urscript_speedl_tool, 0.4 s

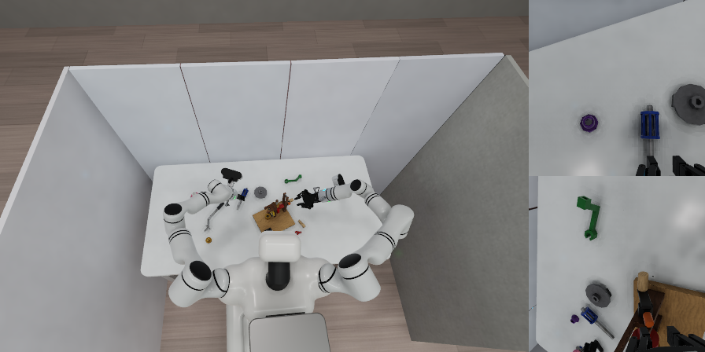R 174 1209 524, -64 75 15, 38 49 -79, 24. L -113 1281 576, 17 93 32, 93 -5 -35, 22. Camera 1356, 1 88 48, 100 -1 0

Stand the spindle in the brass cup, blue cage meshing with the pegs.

speedl(in_tool([0.000, 0.000, 0.000, 0.00, 0.00, 0.00]), a=5) # right
rq_move(156) # right
speedl(in_tool([-0.002, -0.008, 0.011, 0.08, 0.04, 0.11]), a=5) # left
rq_move(164) # left
